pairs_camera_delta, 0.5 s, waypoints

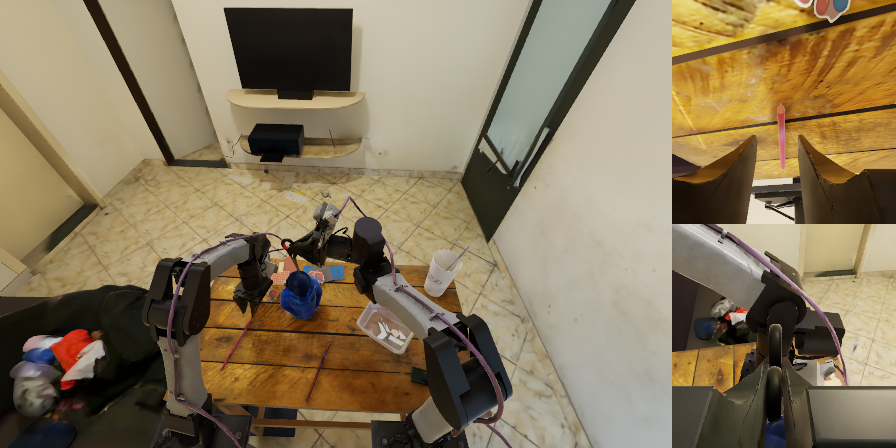R -107 56 671, -97 -21 11, 22 -69 68, 8. L -270 270 844, -5 79 61, 94 24 -23, 31. Camera 832, 0 -71 -71

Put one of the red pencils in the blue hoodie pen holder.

R: position x=+0 y=+71 z=+55 rotation rx=-2.5 ry=+1.1 rz=-0.6 grip=-8 | L: position x=-4 y=+30 z=+11 rotation rx=-1.9 ry=+0.2 rz=+0.5 grip=-1
